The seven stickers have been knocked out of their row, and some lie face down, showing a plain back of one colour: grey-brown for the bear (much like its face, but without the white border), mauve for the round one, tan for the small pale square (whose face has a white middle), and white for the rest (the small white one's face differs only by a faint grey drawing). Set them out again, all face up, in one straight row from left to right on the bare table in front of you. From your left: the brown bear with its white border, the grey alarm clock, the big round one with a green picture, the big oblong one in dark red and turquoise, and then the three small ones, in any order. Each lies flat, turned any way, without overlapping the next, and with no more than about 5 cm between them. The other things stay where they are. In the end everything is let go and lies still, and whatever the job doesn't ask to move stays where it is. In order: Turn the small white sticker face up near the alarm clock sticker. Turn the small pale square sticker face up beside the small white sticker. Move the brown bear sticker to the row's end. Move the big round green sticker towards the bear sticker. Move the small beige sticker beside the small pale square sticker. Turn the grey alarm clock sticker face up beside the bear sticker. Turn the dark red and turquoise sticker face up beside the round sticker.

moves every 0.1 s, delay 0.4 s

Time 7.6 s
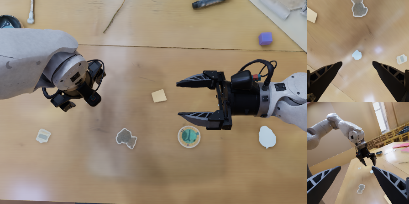C577 R517664287400501500500542591083e615602250 L458703301498600498430497429082e419579267

hold
L501503500500499500468
L502505500500499500468
L502505500500499500481
L501504500
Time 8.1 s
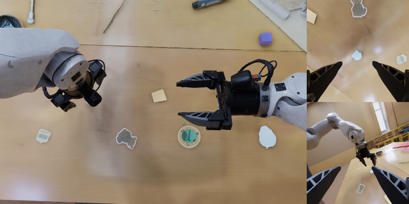C577 R517664287400501500500542591083e615602250 L458703301498600498430497429082e419579267

L501504500
L501505500501499500500
L501505500
L501503499
